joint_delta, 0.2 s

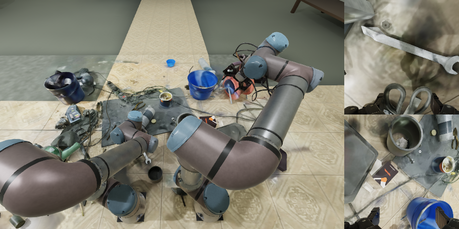R joints 50 -94 87 -89 -67 4, 523 -335 416, 33 22 -92, 60 70 39, 87. L joints 65 -99 139 -112 -87 -165, 280 236 54, -28 20 -94, -64 -76 3, 73. Camera -124 -8 948, 63 -1 -77, -1 -100 0

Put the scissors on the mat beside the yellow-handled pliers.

L598490383631504677459
